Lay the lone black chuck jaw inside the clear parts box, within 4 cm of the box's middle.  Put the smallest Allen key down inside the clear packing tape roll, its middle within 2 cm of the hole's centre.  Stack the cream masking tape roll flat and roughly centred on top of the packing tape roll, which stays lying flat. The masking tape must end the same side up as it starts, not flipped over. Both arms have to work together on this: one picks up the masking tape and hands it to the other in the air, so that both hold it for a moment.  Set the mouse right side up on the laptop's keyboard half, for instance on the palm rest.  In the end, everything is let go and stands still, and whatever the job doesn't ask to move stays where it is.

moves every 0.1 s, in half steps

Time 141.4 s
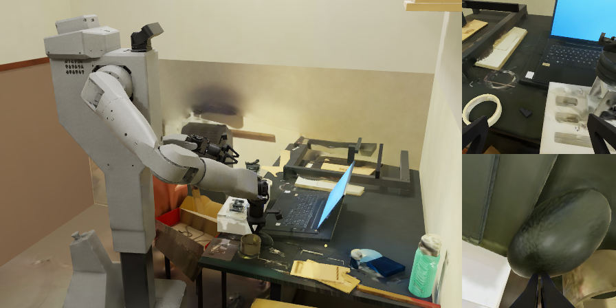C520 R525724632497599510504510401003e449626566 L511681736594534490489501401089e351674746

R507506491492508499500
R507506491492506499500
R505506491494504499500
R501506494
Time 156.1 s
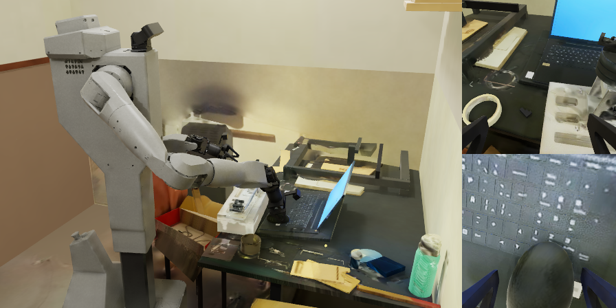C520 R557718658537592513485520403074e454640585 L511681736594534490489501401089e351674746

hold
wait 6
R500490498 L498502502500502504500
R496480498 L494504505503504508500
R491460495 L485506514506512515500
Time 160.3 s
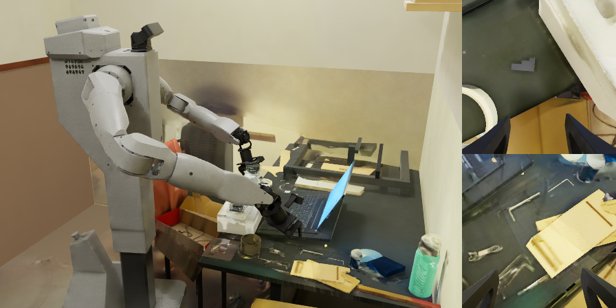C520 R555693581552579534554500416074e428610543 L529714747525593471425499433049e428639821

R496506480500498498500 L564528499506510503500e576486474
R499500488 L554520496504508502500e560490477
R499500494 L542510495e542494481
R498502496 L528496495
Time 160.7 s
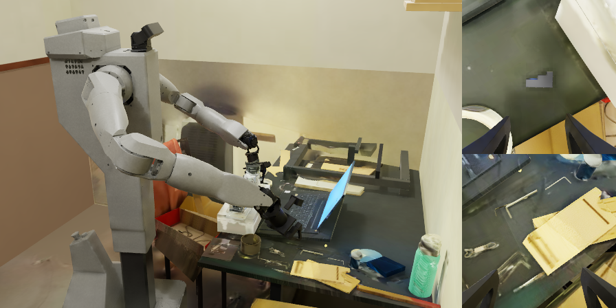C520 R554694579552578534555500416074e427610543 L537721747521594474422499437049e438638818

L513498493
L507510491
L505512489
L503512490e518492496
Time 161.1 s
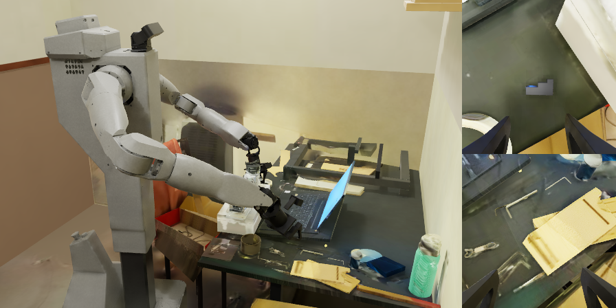C520 R554694579552578534555500417074e427610543 L538722745521594473422500438049e439639816

L505508489e520488498
L511496495
L519488504
L510492503
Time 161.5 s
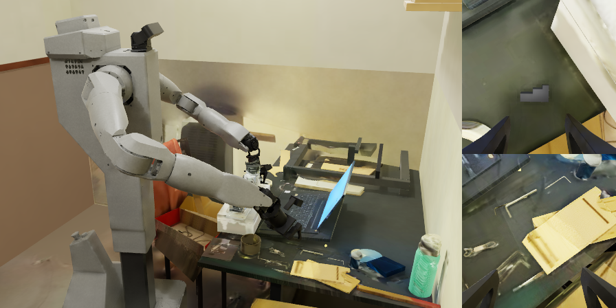C520 R554694579552578534555500417074e427610542 L538723744520594472422499438049e441637816

L504498502
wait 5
L504502498
L508506495
L509512493
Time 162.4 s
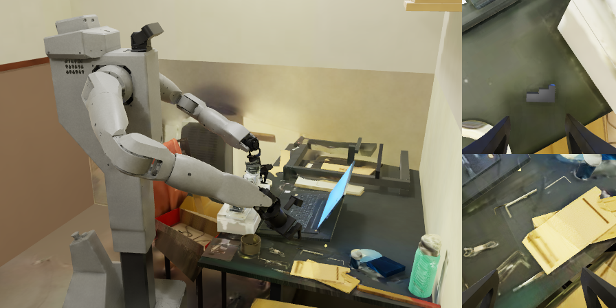C520 R554694579552578534555500417074e427610542 L539723745521594473422500437049e441638816

L509514487
L506516483e519498490
L506514485e521494492
L511506489
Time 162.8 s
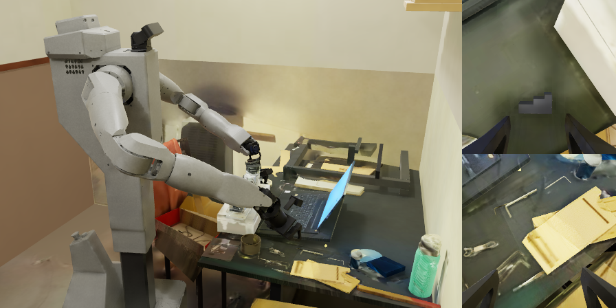C520 R554694579552578534555500417074e427610542 L540728743521594474422500438049e444638814

L515504492
L507506493
L503510490
L503512490e515496492
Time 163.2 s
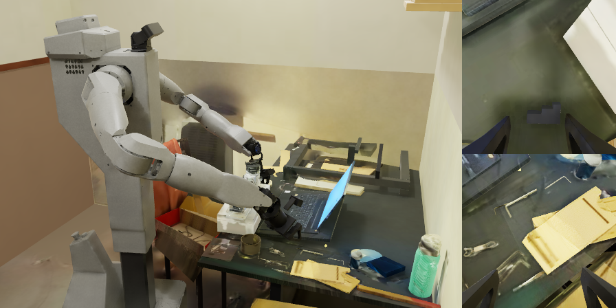C520 R554694579552578534555500417074e427610542 L542729742522594473422500437049e445638813

L503510490e515492494
L505502491
L505504493
L499506494500500502495
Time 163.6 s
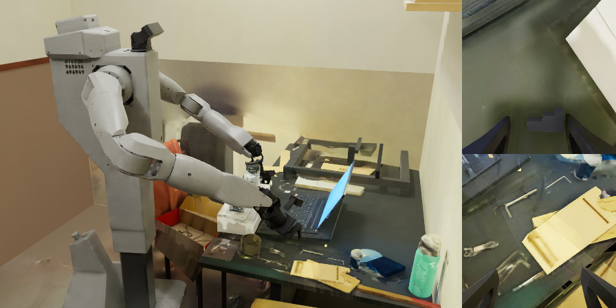C520 R554694579552578534555500417074e427610542 L543730742522594474422501438048e447638812

L499504494500500502495
L499502494500502500490
L497502494500502500490
L495502494500500502490
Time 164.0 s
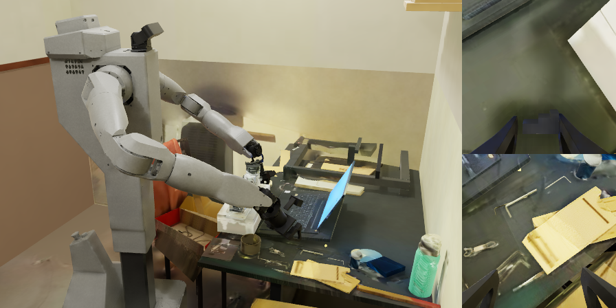C520 R554694579552578534555500417074e427610542 L543730742522594474422501437034e447638812

L495502494500500502490
L495502494498500500490
L495502494498500500490
L496502496500500502495
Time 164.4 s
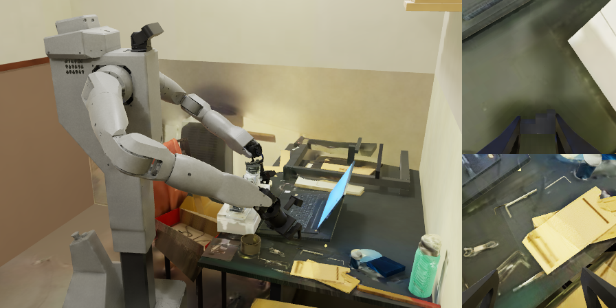C520 R554694579552578534555500417074e427610542 L543730742522594474422501437030e447638812

L496502496500502502495
L496500496500502502495
L495502494500500502505
L496502496
L496502496
L496502496
L496502496
L496502496
L498502496
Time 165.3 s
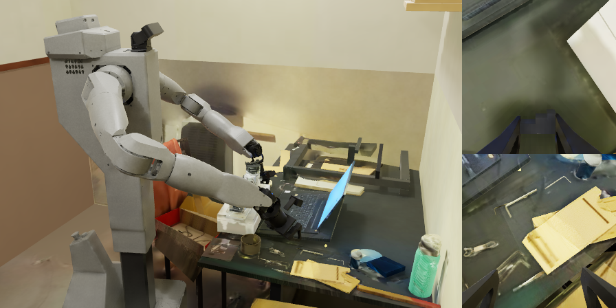C520 R554694579552578534555500417074e427610542 L543730742522594474422501438030e447638811

hold
hold
L498502496
L498502496
L498502496
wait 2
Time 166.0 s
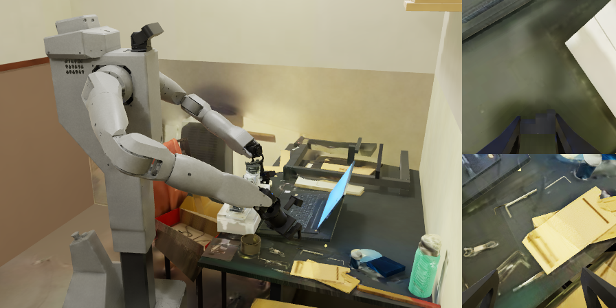C520 R554694579552578534555500417074e427610542 L543730741522594474422501438030e447638811

hold
L496490504
L495482507
L493460513
L492442523500500498500
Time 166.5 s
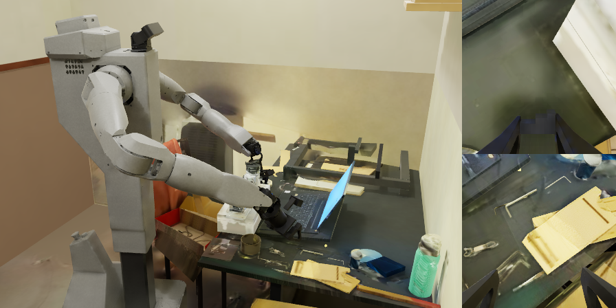C520 R554694579552578534555500417074e427610542 L540726740521594474421500439030e446636814

L497428525498500496500
L499426524496500496500
L502426516495502494500e496450537
L505426510493504495500e498448534
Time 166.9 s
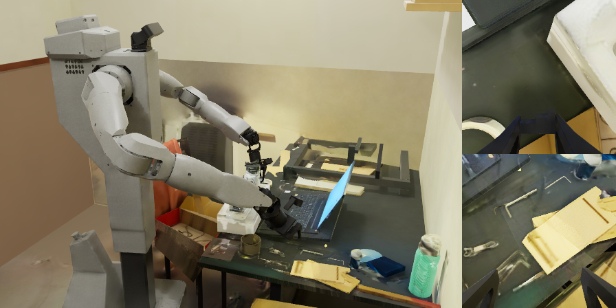C520 R554694579552578534555500417074e427610542 L538714743521593470420499440030e444629820

L515418504491506491500
L520414500489506489500
L516418496489506491500
L512424497491506491500
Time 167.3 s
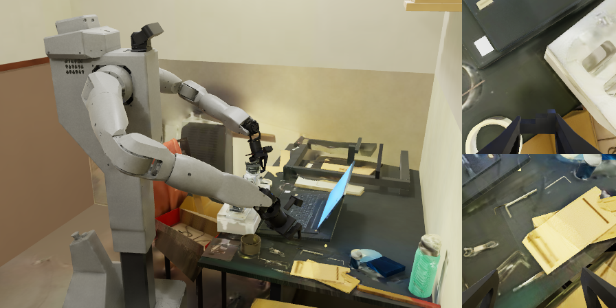C520 R554694579552578534555500417074e427610542 L541699741525590463417499444030e443622825

L514422497489506491500
L513420495489506491500
L514420497489506489500
L511420495489508489500
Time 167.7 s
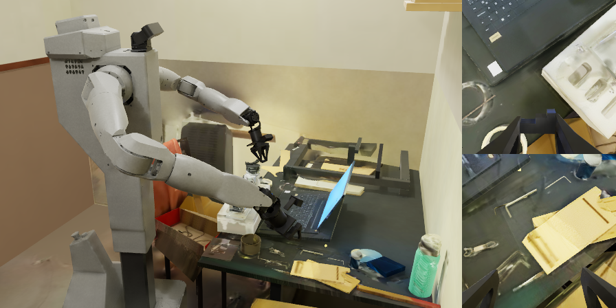C520 R554694579552578534555500417074e427610542 L542684739527585454415500448030e442617828

L510428495489506493500
L509430493491506493500
L504436483491506493500
L500442478493508493500
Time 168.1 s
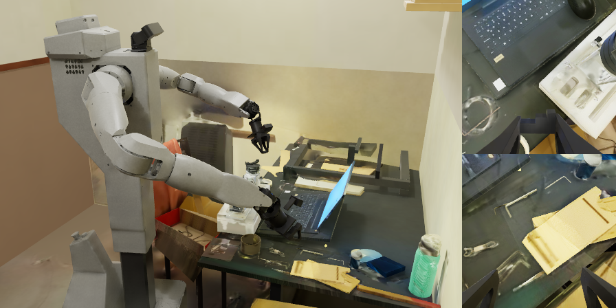C520 R554694579552578534555500417074e427610542 L543672736528581448412500452030e442613830

L493452471493508495500
L490456465495508494500
L485466457498508496500
L483472452498506496500e515492494
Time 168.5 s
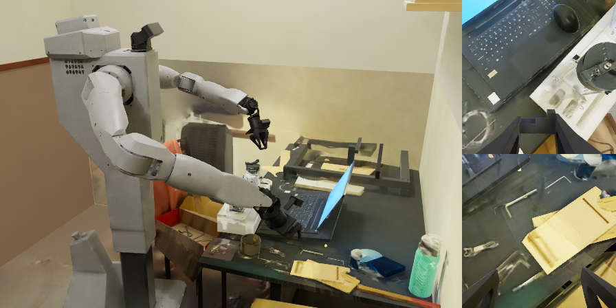C520 R554694579552578534555500417074e427610542 L540666730527579445410501457030e443612830

L478480442498508498500e519498490
L475482438500508498500
L475484434500508498500
L471492433502508500500
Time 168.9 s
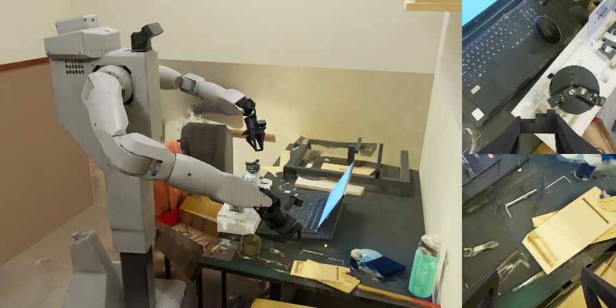C520 R554694579552578534555500417074e427610542 L534664716524579443408500462030e447614827

L471492435502508500500
L471492433500508500500
L471492433500508500500
L471494435502508498500e534502476
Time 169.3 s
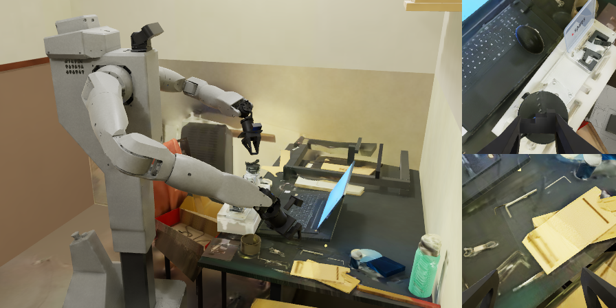C520 R554694579552578534555500417074e427610542 L527664704520580443406500467030e452618822

L469492433502510498500e536498476
L473484435500510500500
L481480434500508498500
L473492435502508498500
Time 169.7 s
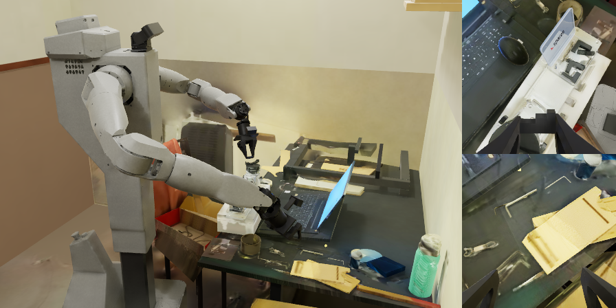C520 R554694579552578534555500417074e427610542 L522663691517581443404501472030e458619816

L469500435502508500500e539498468
L469508439504508500500e543490467
L480506444506510497500
L488504445507510493500
